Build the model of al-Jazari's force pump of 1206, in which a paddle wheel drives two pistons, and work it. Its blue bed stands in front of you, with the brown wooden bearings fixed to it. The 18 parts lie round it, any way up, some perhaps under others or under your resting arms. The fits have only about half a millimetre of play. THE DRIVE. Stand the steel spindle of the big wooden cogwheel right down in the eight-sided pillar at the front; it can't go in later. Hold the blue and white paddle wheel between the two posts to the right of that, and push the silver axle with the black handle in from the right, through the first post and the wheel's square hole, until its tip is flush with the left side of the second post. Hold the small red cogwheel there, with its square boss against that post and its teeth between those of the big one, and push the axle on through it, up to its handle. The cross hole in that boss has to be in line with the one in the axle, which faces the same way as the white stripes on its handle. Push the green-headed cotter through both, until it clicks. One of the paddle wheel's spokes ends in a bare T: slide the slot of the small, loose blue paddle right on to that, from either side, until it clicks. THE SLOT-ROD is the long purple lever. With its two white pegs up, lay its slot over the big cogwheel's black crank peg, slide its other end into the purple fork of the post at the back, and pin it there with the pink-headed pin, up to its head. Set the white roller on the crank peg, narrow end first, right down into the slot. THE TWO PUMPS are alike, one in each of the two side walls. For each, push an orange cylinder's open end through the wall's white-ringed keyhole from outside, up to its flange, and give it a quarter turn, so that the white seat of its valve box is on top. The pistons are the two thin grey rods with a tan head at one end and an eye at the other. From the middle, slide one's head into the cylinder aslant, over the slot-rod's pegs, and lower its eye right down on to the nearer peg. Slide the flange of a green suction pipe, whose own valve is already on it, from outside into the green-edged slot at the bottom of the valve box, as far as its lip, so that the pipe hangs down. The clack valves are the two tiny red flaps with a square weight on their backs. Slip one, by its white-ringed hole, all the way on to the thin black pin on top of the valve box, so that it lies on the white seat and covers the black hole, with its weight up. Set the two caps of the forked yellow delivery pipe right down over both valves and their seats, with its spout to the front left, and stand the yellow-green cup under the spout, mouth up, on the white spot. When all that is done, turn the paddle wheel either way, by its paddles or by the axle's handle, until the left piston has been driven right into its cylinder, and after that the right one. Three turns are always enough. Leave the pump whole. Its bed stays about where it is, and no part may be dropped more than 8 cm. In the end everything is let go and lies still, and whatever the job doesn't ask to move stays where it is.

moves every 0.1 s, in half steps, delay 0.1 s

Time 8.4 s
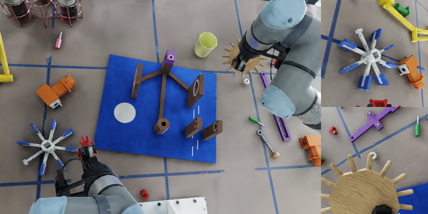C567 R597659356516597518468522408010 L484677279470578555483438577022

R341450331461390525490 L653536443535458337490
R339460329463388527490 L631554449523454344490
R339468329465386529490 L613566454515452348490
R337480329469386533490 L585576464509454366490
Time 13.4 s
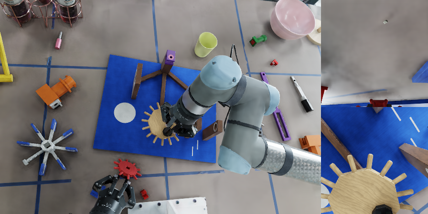C567 R544682300483597481574500433010 L513701269536557573410500544022

hold
hold
hold
R502502500500500502519 L500500500500500500520
R502500500500500502519 L500500500500500500520
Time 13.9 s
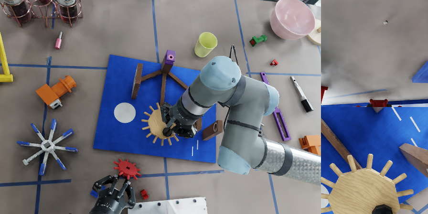C567 R544682300483597481574500433010 L513701269536557573410500544022

R502500500500500502519 L500500500500500500520
R502500500500500500519 L500500500500500500520
R504490504500500500509 L496494494500500500517
R504478506 L494490488
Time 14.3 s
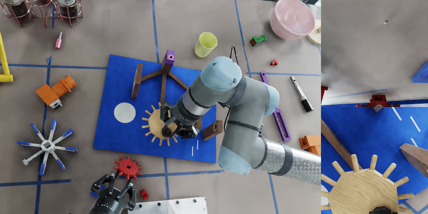C567 R544682300483597481574500433029 L513701268536557573410500544042

R508452510 L488480476
R512430516 L485474468
R526414521508494500500 L479466458
R536404523516488502500 L475460449
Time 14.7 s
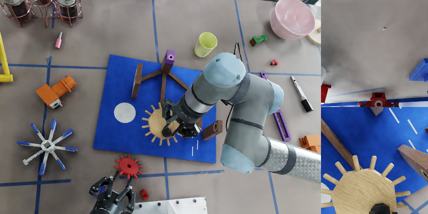C567 R545678301483597481574500433029 L512699266536558573410500544042

R577410528528478503500 L471454443502502502500
R617420532538470503500 L469452441502504506500
R657442531544464503500 L453444439505526528500
R683460530548462501500 L439440439511548548500
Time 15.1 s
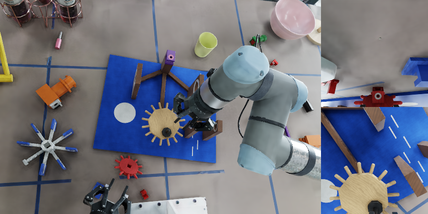C567 R553667304483598489579507440029 L508694259536558573411499545042

R700478526548462501500 L409438458521580574500
R708490520548462499500 L382438476526604593500
R712502516546464499500 L356442503536626601500
R714508512546464499500 L339446527542638603500
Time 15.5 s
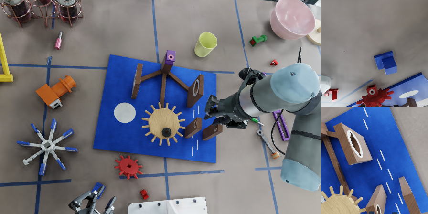C567 R580665307483598508589519458029 L496686254540565565437468571042

R714514512544466497500 L327450549550648597500
R716516510544468497500 L317454564554658593500
R716520510542468495500 L306456578564666587500
R716522510542470495500 L294458590570676581500
